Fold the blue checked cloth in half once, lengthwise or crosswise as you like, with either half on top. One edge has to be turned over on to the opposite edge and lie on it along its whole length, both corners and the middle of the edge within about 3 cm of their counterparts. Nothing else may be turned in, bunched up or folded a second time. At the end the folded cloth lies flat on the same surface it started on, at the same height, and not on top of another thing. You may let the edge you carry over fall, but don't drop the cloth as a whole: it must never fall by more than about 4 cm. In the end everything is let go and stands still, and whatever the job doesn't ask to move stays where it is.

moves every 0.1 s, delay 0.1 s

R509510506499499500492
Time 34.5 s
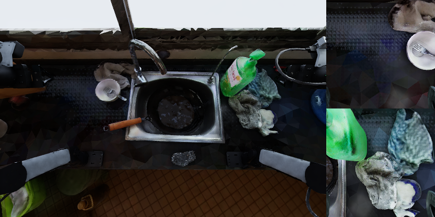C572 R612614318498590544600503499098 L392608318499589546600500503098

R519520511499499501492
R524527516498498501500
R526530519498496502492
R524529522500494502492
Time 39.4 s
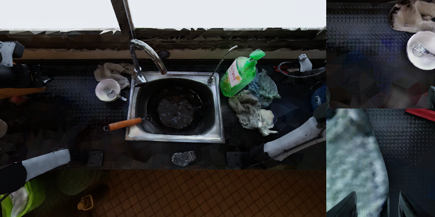C572 R658670345486594531599511510044 L392608318499589546600500503098

R497526502
R497522501
R497520500
R496518500
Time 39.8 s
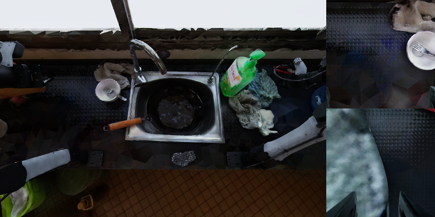C572 R658675345487594532599510510044 L392608318499589546600500503098

R495518499
R494518498
R494518498
R494518498
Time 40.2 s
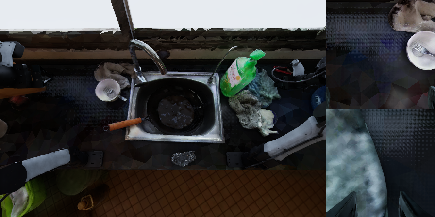C572 R658678345487594533599510510044 L392608318499589546600500503098

R494516498
R494513498
R494510498
R493509498498499500495
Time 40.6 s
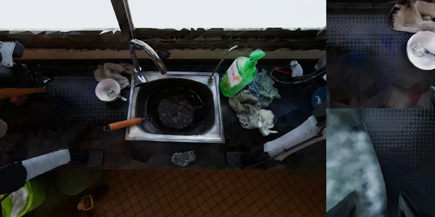C572 R658679346488594533599510510044 L392608318499589546600500503098

R493509498498499500495
R493509497498499500494
R493509497498499500494
R493509497498499500494
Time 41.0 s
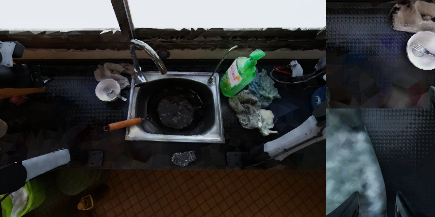C572 R658679346488594533599509510036 L392608318499589546600500503098

R493509497498499500494
R493509497498499500494
R494507497498499500494
R495506497498500500494
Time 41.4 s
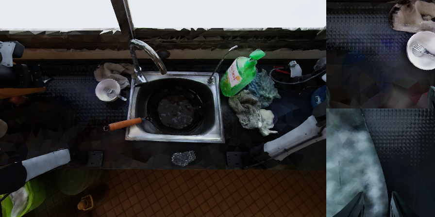C572 R657681346488594533599509511026 L392608318499589546600500503098

R496505497498500500494
R497504496498500500494
R498503496498500500494
R499503496498500500494
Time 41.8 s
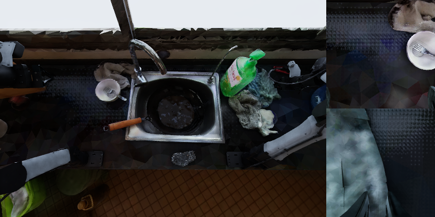C572 R657681346487594533599509511019 L392608318499589545600500503098

R499503496498501500494
R499503495498501500494
R498504495497501501495
R498503495497501501495
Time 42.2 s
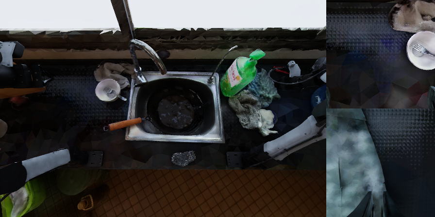C572 R657681346488593534599509511011 L392608318499589545600500503098

R498503495497501501495
R498503495497501501495
R498503495497500501495
R499503495497501501507
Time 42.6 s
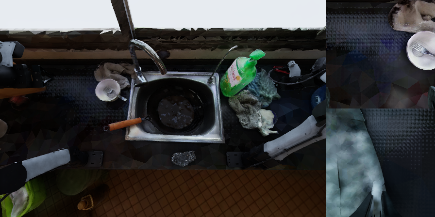C572 R657681346488593534599509511009 L392608318499589545600500503098

R499503496
R499503496
R499503496
R499503496
R499503496
R499503496
R499503496
R499502496
R499502496
R499502496
R499502496
R499502496
R499502496
R499502497
R499502497
R500502497
R499502497
R499502497
R499502497
R499502497
R499502497
R499502498
R499501498
R499501498
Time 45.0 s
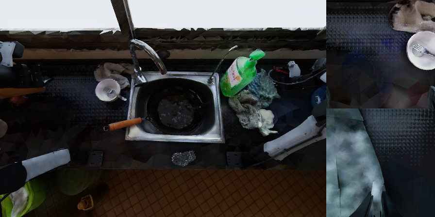C572 R657681346487593533599509511009 L392608318499589545600500503098

R499502498
R507487499499499500500
R515471500499497500500
R521457502500496500500
R524446505503495498500
R516445502504495497500
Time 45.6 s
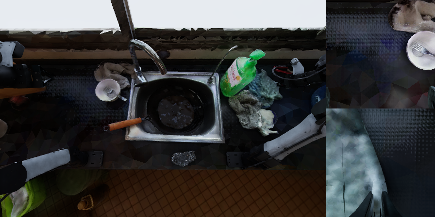C572 R659675346485595528599512512009 L392608318499589545600500503098

R505450499504494497500
R491460497504493496500
R486462499505493493500
R487463501507494492500
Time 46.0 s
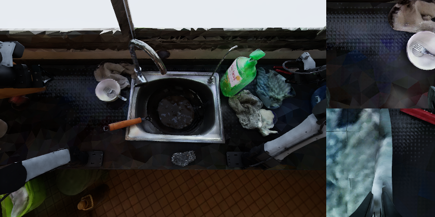C572 R661667345484595526598512514009 L392608318499589545600500503098

R487461503509495491500
R491463504510497492500
R495466505510498492500
R497468506510499492500
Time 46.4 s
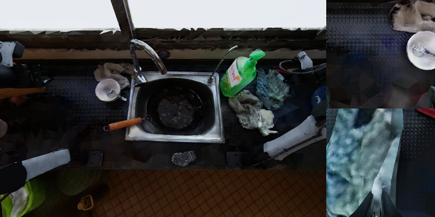C572 R655664343486596523598510518009 L392608318499589545600500503098

R496469507511499492500
R497468509511499492500
R501468511512500493500
R505469513513500493500
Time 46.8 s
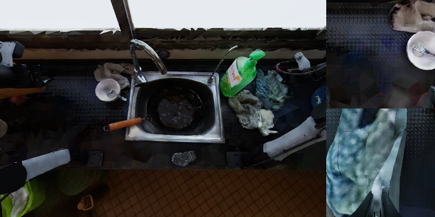C572 R653663342487597522598509519009 L392608318499589545600500503098

R506470512513500493500
R506470512513500493500
R506470512512500494500
R506469512513500494500
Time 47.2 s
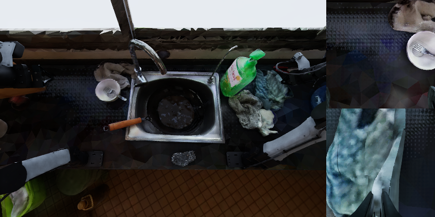C572 R652663342487597521598509519009 L392608318499589545600500503098

R506470513513500494500
R507469513513500493500
R506469513513500493500
R506469513513500493500
R506470513513500494500
R506470513513500494500
R506470513513500494500
R506470513513500494500
R506470513513500494500
R505472511511500494500
R504479509509500496500
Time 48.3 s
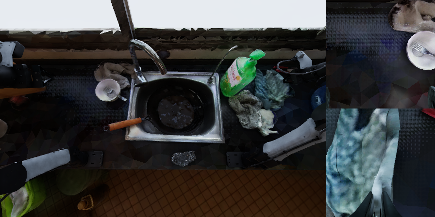C572 R653660343490596525598505520009 L392608318499589545600500503098

R502489506505500498500
R501496505503500500500
R501497504
R500497504
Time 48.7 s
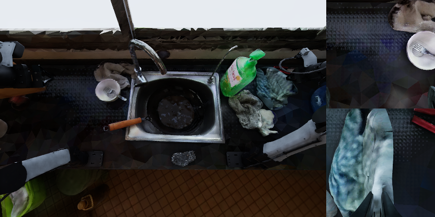C572 R654657344492595529598502520009 L392608318499589545600500503098

R500497504
R501497504
R501497504
R501497504
R488496503504500493500
R476494501506500486500
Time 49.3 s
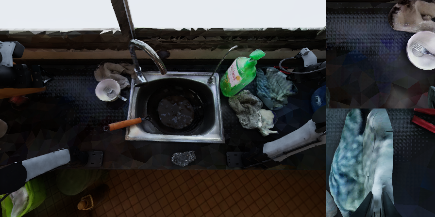C572 R653657344493595530598501520009 L392608318499589545600500503098

R468497500506500480500
R471496504509501476500
R482501507510503475500
R489507507509505476500
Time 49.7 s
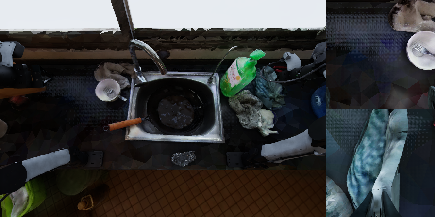C572 R637659340507594533596485525009 L392608318499589545600500503098

R500503509508505481500
R501500510508505483500
R501497510509505484500
R499498507508505485500
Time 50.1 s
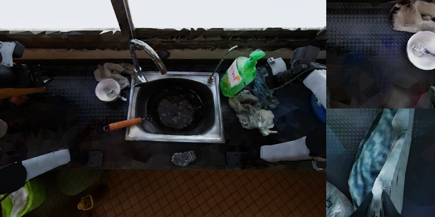C572 R633663340519592535593472524009 L392608318499589545600500503098

R499496507507504488500
R503496508506504490500
R504497507506504491500
R502498506505503492500
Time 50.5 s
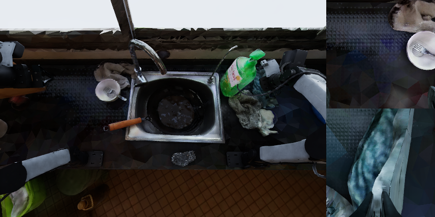C572 R631665341527589537590463523009 L392608318499589545600500503098

R501499505505503493500
R501499505505503493500
R500499505505503493500
R501498505505502494500
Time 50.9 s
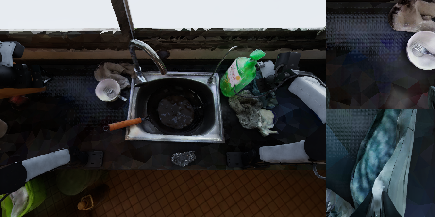C572 R629667341532587538588458522009 L392608318499589545600500503098

R502497505504502496500
R504496504503502497500
R504496504503502497500
R504496504503502497500
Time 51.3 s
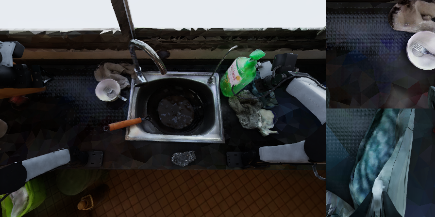C572 R629667341533586539588457521009 L392608318499589545600500503098

R504496504503502497500
R504496504503502497500
R504496504503502497500
R504496504503502497500
R503496503502501498500
R503497502
R502498501
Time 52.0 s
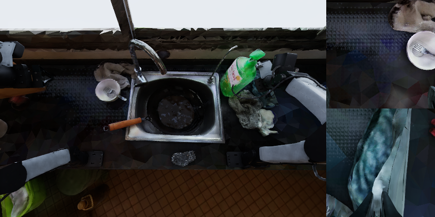C572 R629667341535585540587455519009 L392608318499589545600500503098

R502498501
R502498501
R502498501
R502498501
R501498501
R501498501
R501498501
hold
R501498501
R501498501
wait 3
R495501500500500501517
R490503499500500503517
R486504499498500510528
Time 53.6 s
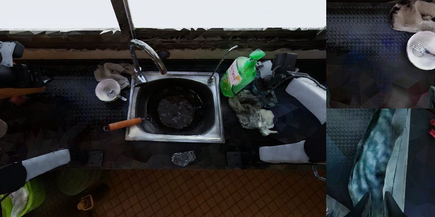C572 R630666342535585540587455519020 L392608318499589545600500503098

R482506498497500517518
R479506496495500523512
R476505497494500528500
R477504495492500530500
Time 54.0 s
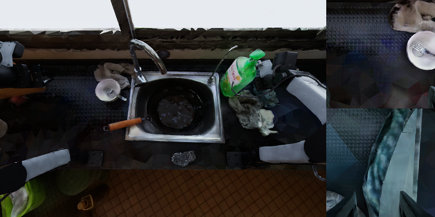C572 R626666342526588541591464519045 L392608318499589545600500503098

R476506493490499532500
R478504492488499533500
R479501490487498533500
R488487490489498529509
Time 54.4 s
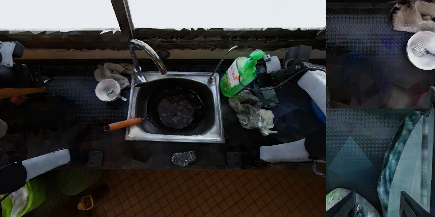C572 R623661343505592539597487519045 L392608318499589545600500503098

R493475489491498525509
R504465488493497519520
R512461486495496515516
R516464484495495511518
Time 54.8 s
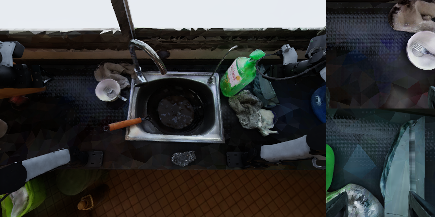C572 R627647344492591540599502516065 L392608318499589545600500503098

R516468483496495508510
R504487486494494508505
R494503489493494508500
R488516491492494509500
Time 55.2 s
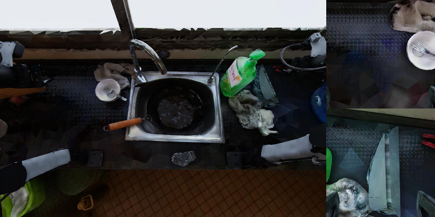C572 R635633342493589544599501515079 L392608318499589545600500503098

R489517494493495509500
R490516497494495509500
R490515497494496508500
R491515498494496508500
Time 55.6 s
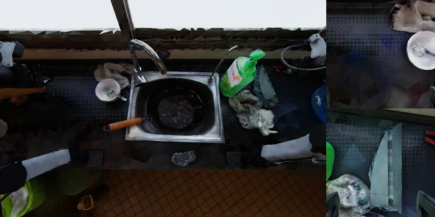C572 R635633341491590542599502517079 L392608318499589545600500503098

R491515498494496508500
R491515498494496508500
R491514499495496508500
R492513499495496508500
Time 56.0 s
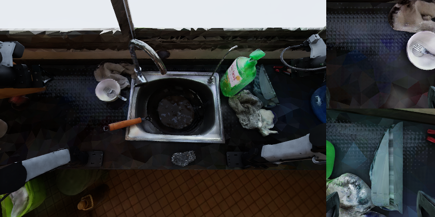C572 R634634340491591541598502517079 L392609318499589545600500503098

R492513499495496508500
R492513499495497508500
R492513499495497508500
R492512499496497508500
R492512499496497508500
R492512499496497508500
R492512499496497508500
R492512499496497508500
R493511499496497507500
R495507499497498504500
R497502499
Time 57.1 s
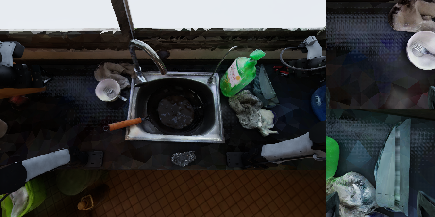C572 R633637340485591538598508519079 L392608318499589545600500503098

R498499500
R498499500
R498499500
R498499500
R499499500
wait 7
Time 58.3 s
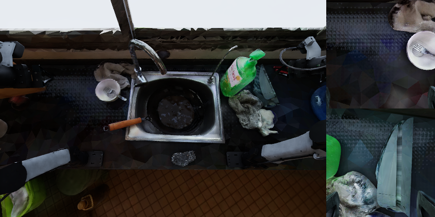C572 R633637340484591538598509520079 L392609318499589545600500503098

hold
hold
hold
hold
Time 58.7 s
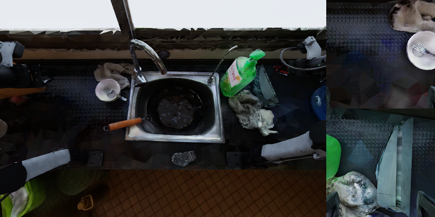C572 R633637340484591538598509520079 L392609318499589545600500503098

done
